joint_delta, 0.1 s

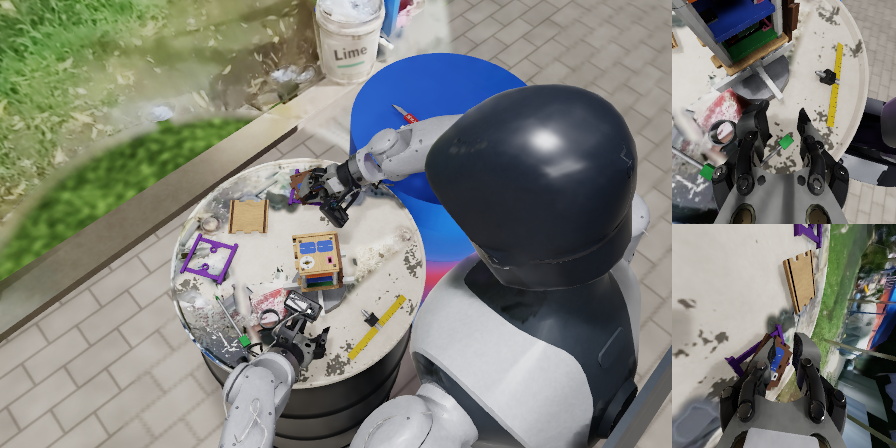R joints -1 -48 -21 -80 -80 -9 -4, 574 -105 56, 54 61 -57, 59 20 78, 23. L joints 50 -20 -22 -117 44 -24 -9, 315 113 60, 22 -79 -57, -96 -27 0, 36. Camera -13 398 1192, 36 -37 -86, -72 -70 0

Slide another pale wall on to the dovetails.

R501388478551425517555500 L500500500500500500500499
